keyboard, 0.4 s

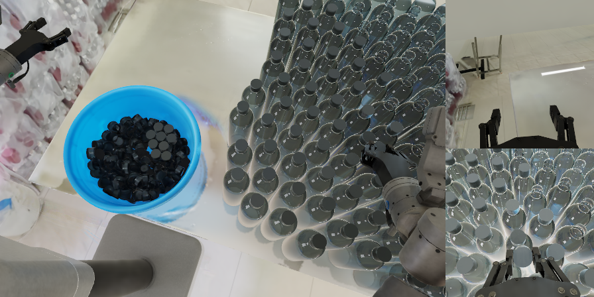R 304 530 205, 20 63 75, 97 0 -26, 27. L -442 568 556, 42 21 88, 90 0 -43, 72. Camera 799, -1 93 36, 100 1 0

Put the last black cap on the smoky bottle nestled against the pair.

R> d50 f3 s10 e9 x13
